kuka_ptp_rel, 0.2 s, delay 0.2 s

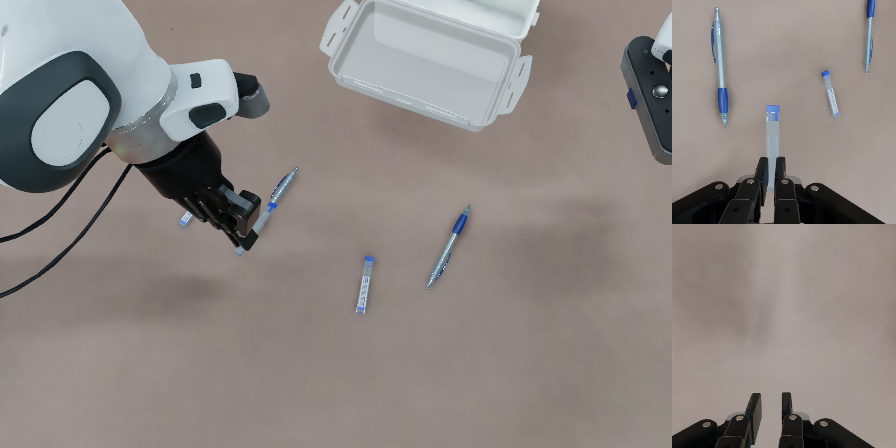R joints 44 -9 -25 -154 -20 151 -65, 420 -399 135, 17 -7 -98, 97 20 15, 21. L joints 7 21 -55 -137 -18 154 2, 317 95 99, -21 -37 -91, -46 -78 42, 10. Camera 0 -3 799, 43 -1 -90, 0 -100 1

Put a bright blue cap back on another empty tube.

R: PTP_REL {A1 -0.23, A2 2.46, A3 -3.76, A4 2.76, A5 5.76, A6 -3.02, A7 -7.79}
R: GRIP(20.4)
L: PTP_REL {A1 -4.15, A2 0.04, A3 4.72, A4 1.22, A5 7.67, A6 -1.88, A7 -6.22}
L: GRIP(8.8)
